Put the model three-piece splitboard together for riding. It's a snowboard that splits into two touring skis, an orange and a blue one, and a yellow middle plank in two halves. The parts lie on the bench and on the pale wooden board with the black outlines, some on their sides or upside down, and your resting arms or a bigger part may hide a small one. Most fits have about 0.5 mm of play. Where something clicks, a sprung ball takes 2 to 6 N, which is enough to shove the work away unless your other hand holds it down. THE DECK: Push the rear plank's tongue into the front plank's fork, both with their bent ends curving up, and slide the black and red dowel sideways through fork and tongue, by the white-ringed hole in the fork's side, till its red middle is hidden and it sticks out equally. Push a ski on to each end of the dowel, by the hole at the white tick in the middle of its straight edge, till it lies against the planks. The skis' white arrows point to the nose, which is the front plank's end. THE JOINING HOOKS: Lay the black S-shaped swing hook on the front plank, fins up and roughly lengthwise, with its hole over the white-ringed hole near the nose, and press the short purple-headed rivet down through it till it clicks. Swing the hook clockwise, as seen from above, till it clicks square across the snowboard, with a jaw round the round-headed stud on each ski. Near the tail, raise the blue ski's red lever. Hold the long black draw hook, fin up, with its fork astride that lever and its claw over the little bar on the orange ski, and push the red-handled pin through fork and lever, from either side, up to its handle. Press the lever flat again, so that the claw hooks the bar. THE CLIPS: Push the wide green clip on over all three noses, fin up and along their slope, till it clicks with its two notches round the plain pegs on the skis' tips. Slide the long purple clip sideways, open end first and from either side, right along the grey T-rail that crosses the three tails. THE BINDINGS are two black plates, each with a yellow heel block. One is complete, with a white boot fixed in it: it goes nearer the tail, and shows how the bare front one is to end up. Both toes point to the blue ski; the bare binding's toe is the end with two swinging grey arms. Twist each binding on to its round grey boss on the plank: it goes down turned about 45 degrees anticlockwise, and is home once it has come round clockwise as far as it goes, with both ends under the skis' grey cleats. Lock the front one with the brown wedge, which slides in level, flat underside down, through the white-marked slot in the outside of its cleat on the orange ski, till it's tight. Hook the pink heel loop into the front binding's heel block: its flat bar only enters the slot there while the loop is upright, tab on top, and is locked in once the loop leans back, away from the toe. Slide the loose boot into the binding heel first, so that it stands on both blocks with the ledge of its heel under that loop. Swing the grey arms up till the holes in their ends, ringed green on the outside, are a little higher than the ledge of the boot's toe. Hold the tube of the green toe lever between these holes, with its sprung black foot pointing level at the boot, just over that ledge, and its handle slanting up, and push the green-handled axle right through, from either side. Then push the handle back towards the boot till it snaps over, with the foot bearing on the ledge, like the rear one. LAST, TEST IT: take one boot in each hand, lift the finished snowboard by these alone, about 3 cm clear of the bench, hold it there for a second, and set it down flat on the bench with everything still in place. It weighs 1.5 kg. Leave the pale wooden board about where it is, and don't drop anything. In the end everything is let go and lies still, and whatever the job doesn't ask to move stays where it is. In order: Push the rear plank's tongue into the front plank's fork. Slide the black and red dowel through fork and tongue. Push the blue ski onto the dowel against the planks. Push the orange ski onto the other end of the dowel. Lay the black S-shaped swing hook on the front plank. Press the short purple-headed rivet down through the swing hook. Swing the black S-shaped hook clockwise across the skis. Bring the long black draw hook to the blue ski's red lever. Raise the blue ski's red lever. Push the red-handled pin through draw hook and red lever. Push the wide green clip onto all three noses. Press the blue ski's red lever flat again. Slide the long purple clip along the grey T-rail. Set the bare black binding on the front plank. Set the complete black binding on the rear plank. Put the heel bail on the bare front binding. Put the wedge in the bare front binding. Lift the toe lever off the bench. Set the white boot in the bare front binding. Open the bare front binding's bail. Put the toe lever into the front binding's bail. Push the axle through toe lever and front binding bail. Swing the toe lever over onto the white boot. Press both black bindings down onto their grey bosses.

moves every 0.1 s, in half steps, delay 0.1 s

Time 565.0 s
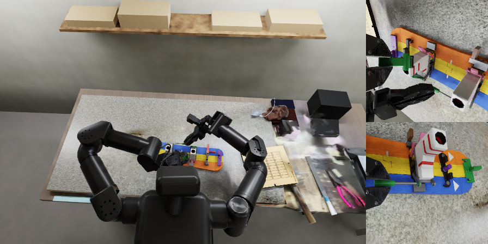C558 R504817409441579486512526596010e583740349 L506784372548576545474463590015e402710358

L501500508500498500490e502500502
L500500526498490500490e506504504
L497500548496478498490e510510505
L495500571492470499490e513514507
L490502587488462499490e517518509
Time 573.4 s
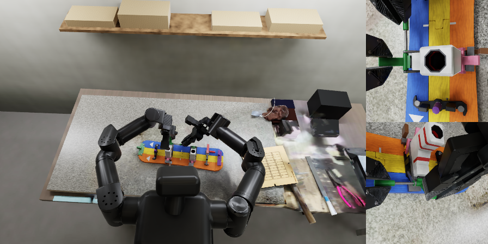C558 R500820409438578487512525596010e581743349 L480815418503598519401500513016e416736361

R496500500
hold
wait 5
R494500500
R488500503
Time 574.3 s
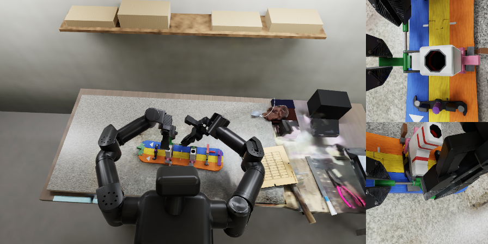C558 R499820409438578487512526596010e580743349 L480815418503598519401500513016e416736361

R484500503
R484498503
R490498503
R490498503
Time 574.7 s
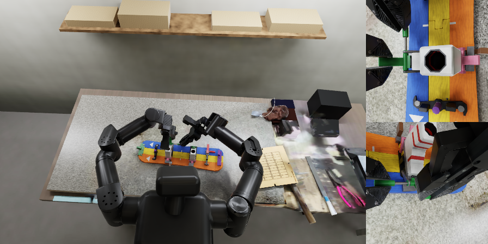C558 R496820410438578487512526596010e578743350 L480815418503598519401500513016e416736361

R490498503
R488498503500498500490
R492498503
R494498502
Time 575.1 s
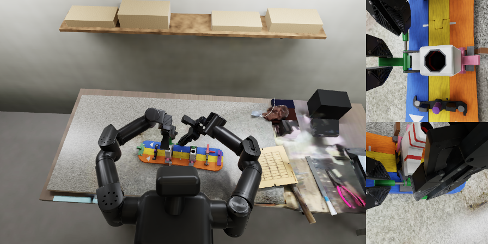C558 R494820410438578486512526596010e577743351 L480815418503598519401500513016e415736361

R492498503
R490498503
R490498501
R492498501
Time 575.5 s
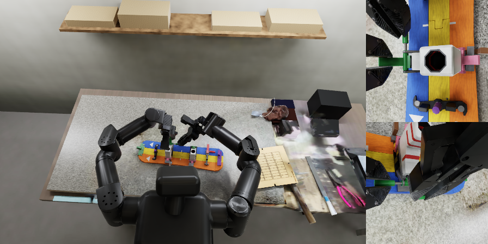C558 R493820410438578486512526596010e576743351 L480815418503598519401500513016e415736361

R492498501
R492498501
R494498500
R492498501
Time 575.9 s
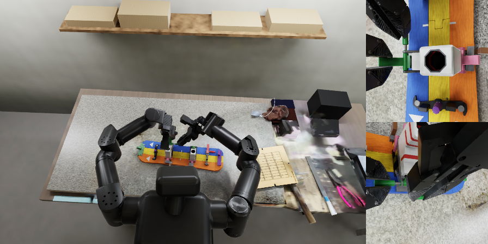C558 R493820410439578486512526596010e575743351 L480815418503598519401500513016e415736361

R492498501
R490498501
R490498501
R492498501
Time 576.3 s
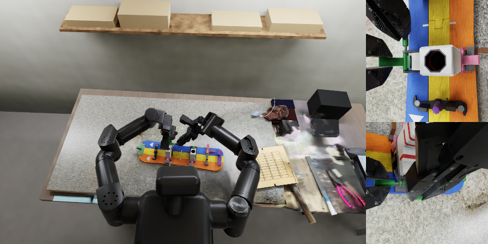C558 R492820410439578486512526596010e575743351 L480815418503598519401500513016e415736361

R492498501
R492498501
R494498500
R492498501
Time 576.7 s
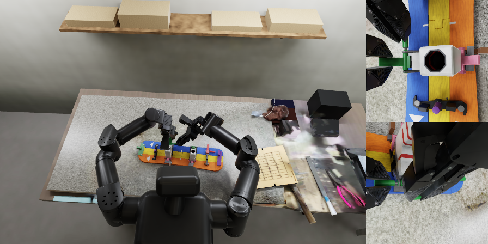C558 R491820410439578486512526596010e574743352 L480815418503598519401500513016e415736361

R490498501
R490496501
R490496501
R492496501
R492496501
R492496501
R492496501
R492496501
R492496501
R492496501
R492496501
R492496501
R492496501
R492496501
R492496501
R492496501 L500500500500496498490
R494498500502496504490 L498500498500492498490
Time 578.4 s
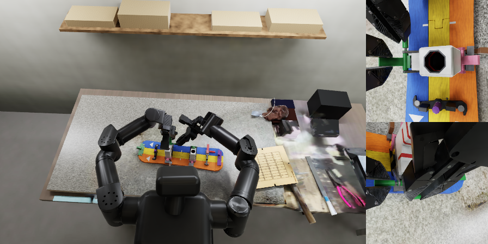C558 R491820411439578486512526596010e574743352 L480815418503598519401501512015e415736361

R498498500502496504490
R504500502500496504490
R504500502
R506502502
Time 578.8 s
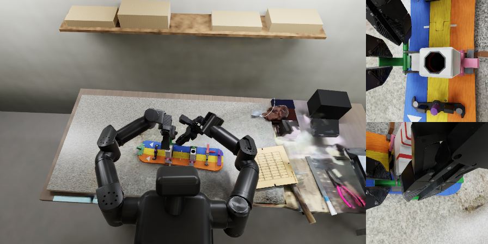C558 R490820411437576485509526596010e573744352 L480815418503598519401502510015e414737360

R504502502
hold
R502500502
R502500502
R500500502
hold
R498500502
R496498502
